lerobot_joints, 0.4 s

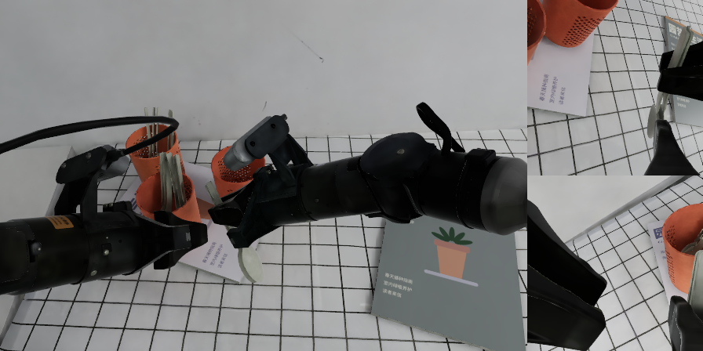R joints 39 98 -65 77 27 -77, 290 89 199, 26 81 -52, 86 -44 -25, 9. L joints -23 58 -41 -36 34 7, 242 124 221, 53 -56 -64, -27 -82 50, 26. Camera 2 24 580, 67 3 -74, 0 -100 -4
{"right_j1.pos": 39.3, "right_j2.pos": 98.2, "right_j3.pos": -64.6, "right_j4.pos": 77.4, "right_j5.pos": 26.9, "right_j6.pos": -76.8, "right_grip.pos": 9, "left_j1.pos": -23.1, "left_j2.pos": 58.2, "left_j3.pos": -40.9, "left_j4.pos": -35.9, "left_j5.pos": 33.8, "left_j6.pos": 6.8, "left_grip.pos": 27}

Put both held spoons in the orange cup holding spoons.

{"right_j1.pos": 39.3, "right_j2.pos": 98.2, "right_j3.pos": -64.6, "right_j4.pos": 77.4, "right_j5.pos": 26.9, "right_j6.pos": -76.8, "right_grip.pos": 0, "left_j1.pos": -22.3, "left_j2.pos": 65.5, "left_j3.pos": -47.3, "left_j4.pos": -35.8, "left_j5.pos": 33.5, "left_j6.pos": 9.5, "left_grip.pos": 28}
